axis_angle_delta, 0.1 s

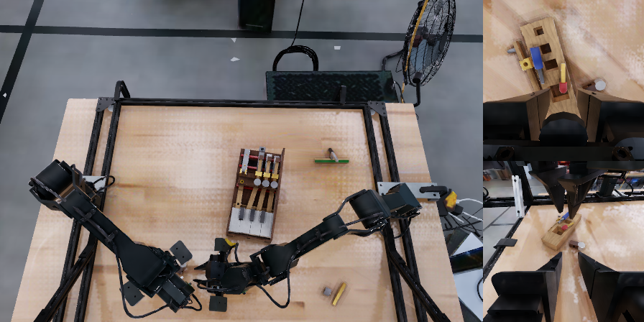R -202 118 43, 5 86 -51, 100 -5 1, 23. L -204 214 70, 7 6 -100, 66 -75 0, 28. Camera -321 20 1040, 42 -1 -91, 1 -100 2

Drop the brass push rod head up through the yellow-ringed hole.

right position: 0.0 0.0 0.0; rotation: -0.92 -0.29 0.27 0.1; gripper: 2.3
left position: 0.0 0.0 -0.3; rotation: 0.73 0.27 -0.63 0.5; gripper: 2.7
